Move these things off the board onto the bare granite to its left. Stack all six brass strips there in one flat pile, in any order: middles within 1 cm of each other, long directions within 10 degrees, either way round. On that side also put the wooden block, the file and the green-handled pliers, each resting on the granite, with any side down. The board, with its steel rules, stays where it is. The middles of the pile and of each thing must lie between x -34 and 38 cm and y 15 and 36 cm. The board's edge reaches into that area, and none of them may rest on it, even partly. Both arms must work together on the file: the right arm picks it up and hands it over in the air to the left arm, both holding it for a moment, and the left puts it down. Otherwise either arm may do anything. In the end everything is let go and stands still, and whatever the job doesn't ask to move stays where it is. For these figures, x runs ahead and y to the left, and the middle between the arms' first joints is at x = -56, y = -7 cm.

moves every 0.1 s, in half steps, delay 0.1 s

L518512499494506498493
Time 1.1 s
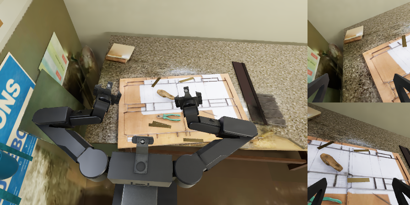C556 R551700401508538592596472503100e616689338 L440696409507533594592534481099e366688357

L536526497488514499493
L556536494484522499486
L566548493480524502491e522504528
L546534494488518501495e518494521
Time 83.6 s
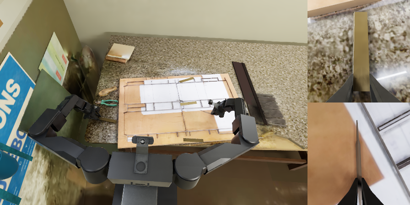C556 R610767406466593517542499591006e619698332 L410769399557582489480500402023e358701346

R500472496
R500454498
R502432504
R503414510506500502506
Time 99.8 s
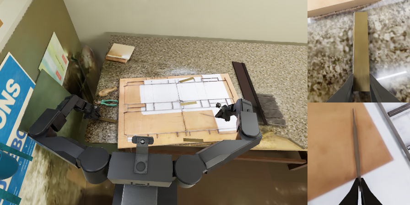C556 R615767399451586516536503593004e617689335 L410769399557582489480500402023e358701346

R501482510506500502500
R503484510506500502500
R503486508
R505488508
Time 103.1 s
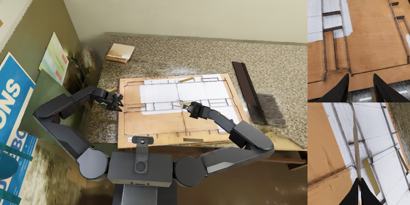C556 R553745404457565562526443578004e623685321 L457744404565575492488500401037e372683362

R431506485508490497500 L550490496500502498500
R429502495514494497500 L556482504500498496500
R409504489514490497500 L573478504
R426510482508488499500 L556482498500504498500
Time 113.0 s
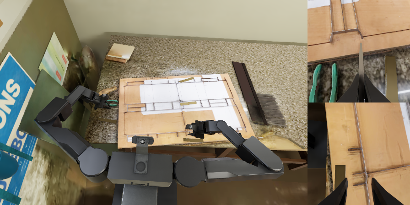C556 R561752364449583521508480598036e627687297 L426759414568573494491500400007e367694359

R548522478482500499500 L472528506
R556526478482504499500 L466542503
R547520486486506499500 L476534500
R535520489488504499500 L486518503
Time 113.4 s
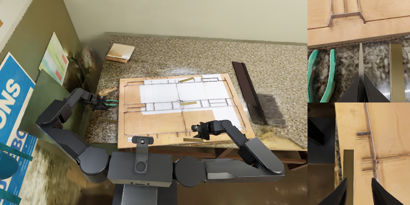C556 R569755360450586512507490599036e627688295 L422765414568573494492500400007e366698358

R527520490490502499500 L490512505
R523522488490502499500 L492512501e502492504
R519520490492502499500 L496512500e504488506
R517516493494502500500 L492514497
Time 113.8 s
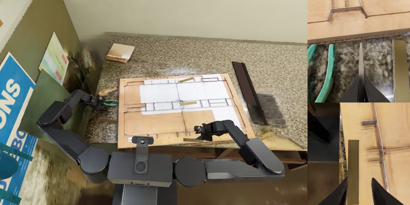C556 R572758358450586507507495600036e627688295 L420770413568573493493498400007e366699358

R515514493494500500500 L500496506
R517514493 L501496508
R516516495494502498500 L500500506
R513514493494502498500 L502500506
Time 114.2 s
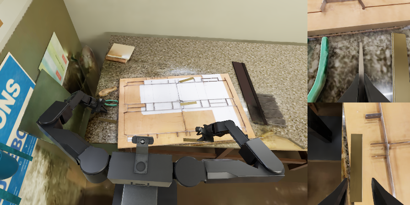C556 R574760357450586505506498600036e627688296 L420770413568573494492499400007e366698359

R510510495 L502498506
R506504498 L502496506
R504504500 L500496506
R504504500 L500494506
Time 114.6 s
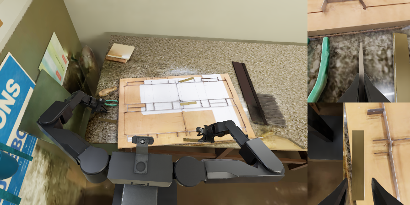C556 R575761356450586504506499600036e627688296 L420771414568573494492499400007e367699359

R504504500 L502494506
R504504500 L502496504
hold
hold
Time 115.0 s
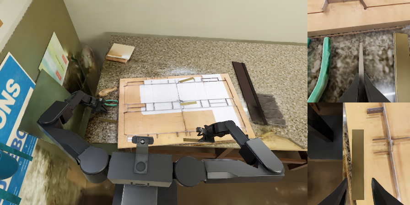C556 R576762356450587503506500600036e627688296 L420770414568573494492499400007e367699359

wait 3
R502510498
R502522496
R499526492498498502500
R500522494
R500516498
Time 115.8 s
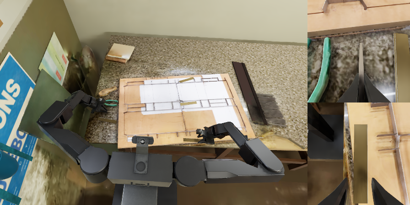C556 R576766355449586503506500600036e627688296 L420770414568573494492499400007e367699359

R498512502
R496512502
R496514500
R500500500500500500500
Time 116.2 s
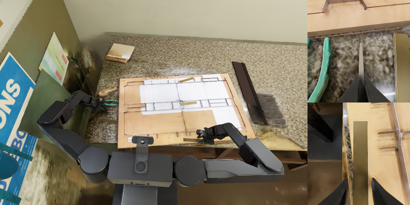C556 R576767355449586504506499600036e627689297 L420770414568573494492499400007e367699359

hold
R501492508
R501492508
R498492506
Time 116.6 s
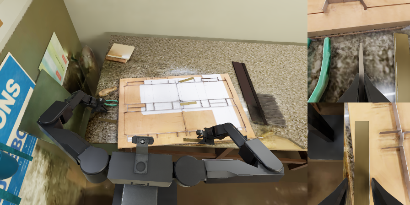C556 R576767355449586503506500600036e627689297 L420770414568573494492499400007e367699359

R497500508
R493508511502498498500
R495508508
R494510502
